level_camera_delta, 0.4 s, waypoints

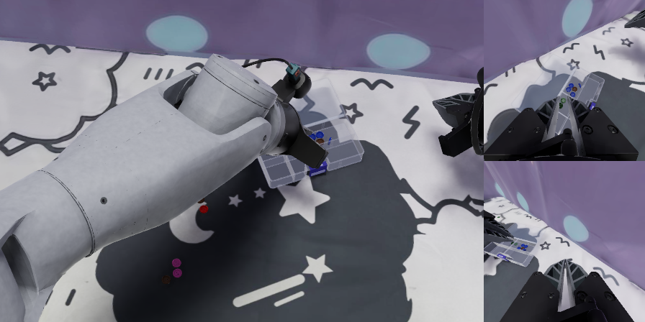R 251 770 516, -45 62 65, 82 0 57, 0. L 67 811 493, 35 83 43, 77 0 -64, 13. Camera 842, 0 87 49, 100 0 0

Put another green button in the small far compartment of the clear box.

R500500500500500500500 L455482508500495499506
